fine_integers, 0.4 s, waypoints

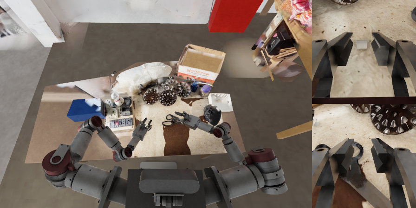R 427 -113 59, 52 66 -54, 79 -62 0, 27. L 394 92 28, 76 -31 -57, -38 -92 -1, 29. Camera -2 38 1191, 42 0 -91, 0 -100 1
42749,-11333,5927,-21915,-10650,-12047,2667,39365,9166,2847,25897,-5239,13597,2907

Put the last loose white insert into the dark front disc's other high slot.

42809,-11332,5992,-21901,-10653,-12039,2744,39966,8969,3247,28038,-5613,9680,3062
